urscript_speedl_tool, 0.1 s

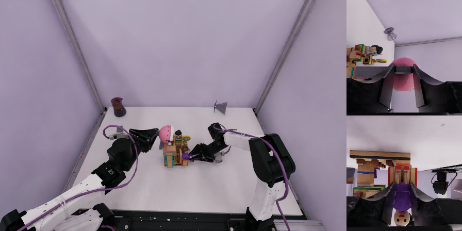R 97 756 433, -62 79 -3, 8 2 -100, 27. L -86 542 431, 32 6 95, 20 -98 -1, 33. Camera 825, 0 71 70, 100 1 0

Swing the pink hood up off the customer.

speedl(in_tool([0.000, 0.000, 0.000, 0.01, -0.02, -0.01]), a=5) # right
rq_move(255) # right
speedl(in_tool([-0.040, 0.029, 0.010, 0.17, -0.01, 0.42]), a=5) # left
rq_move(255) # left
